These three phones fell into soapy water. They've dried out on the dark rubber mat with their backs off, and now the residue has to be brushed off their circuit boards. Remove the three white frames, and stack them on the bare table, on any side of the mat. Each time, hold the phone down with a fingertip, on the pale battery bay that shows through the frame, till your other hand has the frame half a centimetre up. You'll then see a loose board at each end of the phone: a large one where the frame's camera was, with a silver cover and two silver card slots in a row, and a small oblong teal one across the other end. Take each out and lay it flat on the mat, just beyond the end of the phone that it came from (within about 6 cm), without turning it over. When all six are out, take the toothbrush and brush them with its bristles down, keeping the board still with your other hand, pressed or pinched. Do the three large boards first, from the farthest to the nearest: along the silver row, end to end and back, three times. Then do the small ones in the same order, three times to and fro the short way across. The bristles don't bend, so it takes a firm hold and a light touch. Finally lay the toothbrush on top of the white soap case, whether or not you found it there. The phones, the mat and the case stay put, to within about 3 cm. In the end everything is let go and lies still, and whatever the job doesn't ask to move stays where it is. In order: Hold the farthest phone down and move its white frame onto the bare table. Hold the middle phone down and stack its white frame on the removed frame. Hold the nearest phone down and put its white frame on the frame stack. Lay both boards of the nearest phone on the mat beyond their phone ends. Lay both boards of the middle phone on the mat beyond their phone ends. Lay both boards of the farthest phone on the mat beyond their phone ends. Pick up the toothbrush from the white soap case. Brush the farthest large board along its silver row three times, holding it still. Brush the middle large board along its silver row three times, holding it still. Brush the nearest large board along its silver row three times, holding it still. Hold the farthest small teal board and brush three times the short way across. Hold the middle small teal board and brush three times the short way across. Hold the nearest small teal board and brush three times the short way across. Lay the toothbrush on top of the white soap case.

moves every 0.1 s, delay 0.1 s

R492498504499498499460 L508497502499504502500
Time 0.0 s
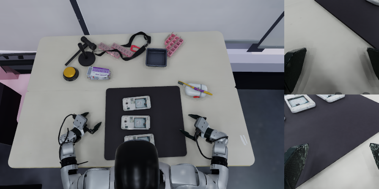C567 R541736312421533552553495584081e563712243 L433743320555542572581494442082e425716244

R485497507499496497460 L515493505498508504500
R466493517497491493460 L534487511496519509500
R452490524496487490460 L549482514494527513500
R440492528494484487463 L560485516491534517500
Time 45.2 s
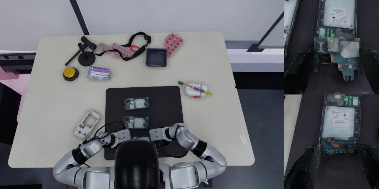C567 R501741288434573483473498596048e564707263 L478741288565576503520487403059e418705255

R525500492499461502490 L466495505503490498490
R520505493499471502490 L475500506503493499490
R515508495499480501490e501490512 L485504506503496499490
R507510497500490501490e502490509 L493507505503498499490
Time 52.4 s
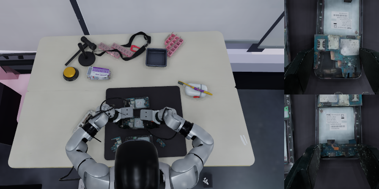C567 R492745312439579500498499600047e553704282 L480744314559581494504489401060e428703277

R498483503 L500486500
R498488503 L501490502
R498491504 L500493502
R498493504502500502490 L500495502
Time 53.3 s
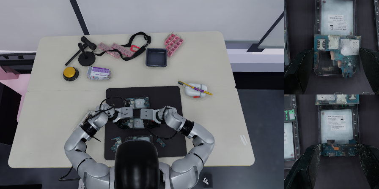C567 R493741312439579499498499600047e554703282 L480741313558581492504488401060e428702277

R498495503 L500496502
R498495504 L500496502
R498495504 L500496502
R498495504 L500496503
R498495504 L500496502
R503495503502494502490 L495496503501499499490
R507495502502489502490 L490495504501498499490
R519496502502477501490 L477495505501497498490
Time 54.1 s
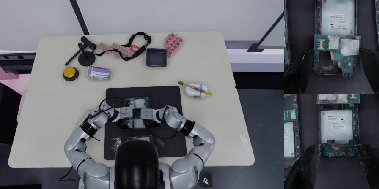C567 R493741312438578497495500600047e554702282 L479741313558581493505488401060e427702277

R527498500502468501490 L466495505501495498490
R529501501502467500490 L463495506501495498490
R525503499502470501490 L467495506502496498490
R516507500502481500490 L477500505502497498490
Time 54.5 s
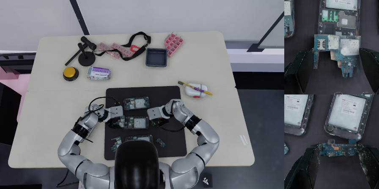C567 R501741310441578477463499593047e557698283 L467741314559581496510488401060e423700273

R509511501501490501490 L485506504
R503509501501497500490 L494507503
R502508501 L497508503
R501504501 L499505502
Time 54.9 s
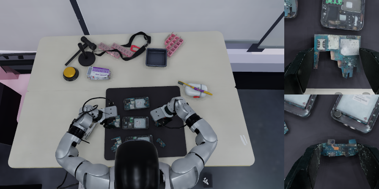C567 R505744310445578471452499588047e555699283 L462743315560580497512488401060e421700270

R500501502e501494502 L500503501
R500499502501499501514e501493502 L499500501501500500516
R499498501500499502511 L500500501501500500516
R499498501500500502507 L500500501501500500512
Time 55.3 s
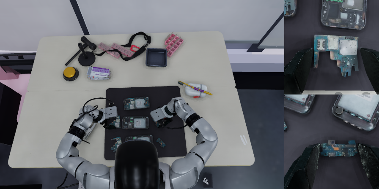C567 R505746310446579470451499587054e555698284 L462744315560580497511488401068e421701270

R499497502 L500500502
R499497502 L500500502
R499497502 L500500502
R499497502
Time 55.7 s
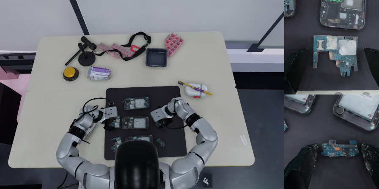C567 R505746310445578470451499587057e555698284 L462744315560580497511488401074e421700270

R499497502
R499497502
R499495502 L499498501
R499495502 L499497500
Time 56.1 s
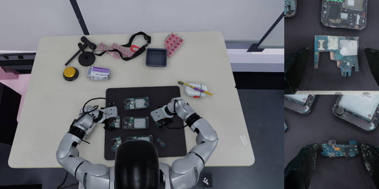C567 R505746310445578470451499587057e555698284 L462744315560580498511489401075e421700270

R498488503501501500500 L501490502
R498482505501502500500 L502483504
R493482520501509500500 L511482516500499501500
R487484533500516501500 L521484526500498502500
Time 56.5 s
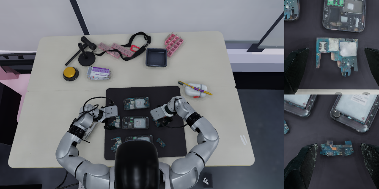C567 R505742311445579472452498588057e555697285 L463741316559581498512489401075e423700272

R482491548500523501500 L530493537499498504500
R482496556500528500500 L531500542498497506500
R483499554500527500500 L530504541498497507500
R492500549499526499500 L521505538498495507500
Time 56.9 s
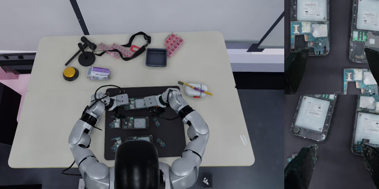C567 R495739327438578486475498597057e546696291 L476737329558582499512490401075e434698284

R497500532500517499500 L513504525499497505500
R503500519500510499500 L501504516499497504500
R504500508501504499500 L496501507
R500498504 L500498503
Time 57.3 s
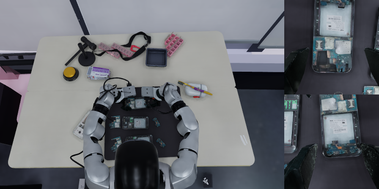C567 R493739337437577496494499600057e537695294 L481739338554584499517488402075e447695291

R500497503 L500496502
R500497502 L500496502
R501498502 L500496502
R501498502 L501496502
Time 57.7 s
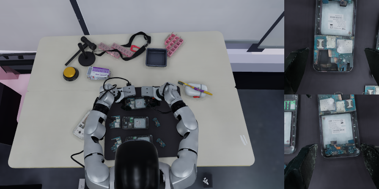C567 R493739338437577497494499600057e537695295 L480740338553584499518488402075e447695292

R500498503 L501496502
R500498502 L501496501
R501498502 L502496501
R500497502 L502496501
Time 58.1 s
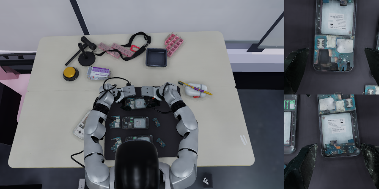C567 R493740338437577497494499600057e537695295 L480740338553585499518488402075e447695292

R501498502 L500497502
R500498502 L500497502
R500498502 L500497502
R501498502 L501496501
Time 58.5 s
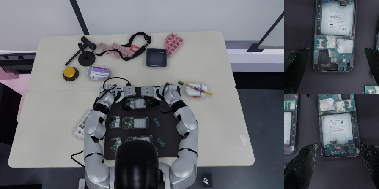C567 R493739338437577497494499600057e537695295 L480740338553585499518488402075e448695292

R501498502 L501496501
R500498502 L501496501
R500498502 L500497502
R500498502 L500497502
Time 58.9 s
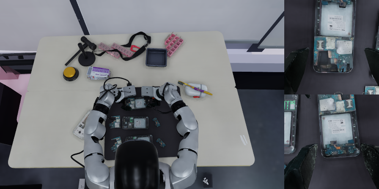C567 R493739338437577497494499600057e537695295 L481739338554584499517488402075e447695292

R500498502 L499497502
R500498502 L501496502
R500498502 L501496501
R500498502 L501496501
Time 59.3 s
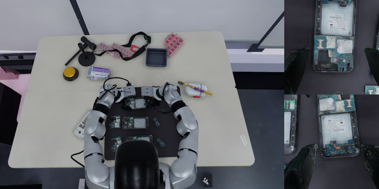C567 R493739338437578497494499600057e537695295 L480740338553584499518488402075e448695292

L501496501
L499497502
L499497502
L500497502
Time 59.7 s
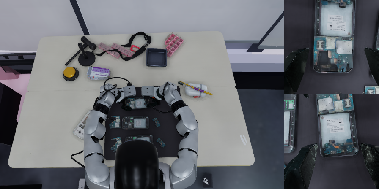C567 R493739338437578498494498600057e537694295 L481740338553585499517488402075e447695292

L501496501
L501496501
L501496501
L500497502
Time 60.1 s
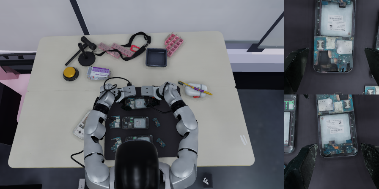C567 R493739338437578498494498600057e537694295 L481739338553585499517488402075e447695292

L500497502
L499498502
hold
L501498500
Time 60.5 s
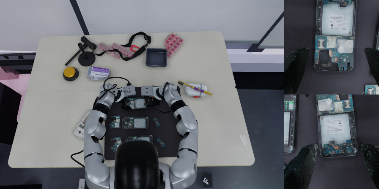C567 R493739338437578498494498600057e537694295 L480739338553585499517488402075e448694292

L502498500
L502498501
hold
hold
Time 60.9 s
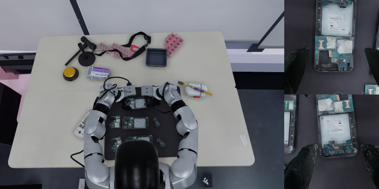C567 R493739338437578498494498600057e537694295 L481739338553585499517489402075e447694292

L502498500
L502498500
L502498500
hold
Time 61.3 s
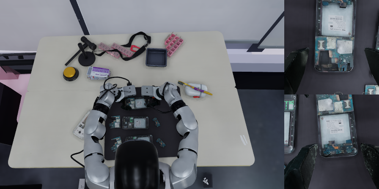C567 R493739338437578498494498600057e537694295 L481739338553585499517489402075e448694292

hold
R500503500 L500502501
R500506500 L500505501
R501513499 L499511502
R502519499 L500515502
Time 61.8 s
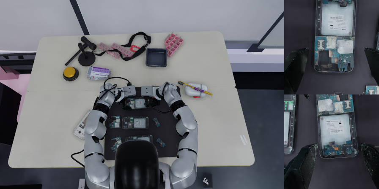C567 R493740338437577498494498600057e536695295 L481740338553585499517488402075e449694292

R503520499 L499516502
R503517499 L499513502
R504512499 L498508502
R504508499 L498506501
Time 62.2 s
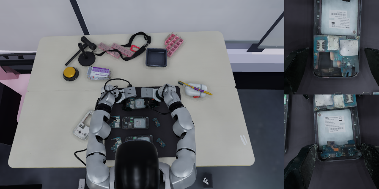C567 R492744339436577498494497600057e533696295 L481744339554584498516488402075e453695292

R503506498499500498479 L499506500501500501474
R503505498499500498479 L499506500501500502475
R503505498499500498488 L499505497499500501485
R503505498499501498490 L499505497499501501490
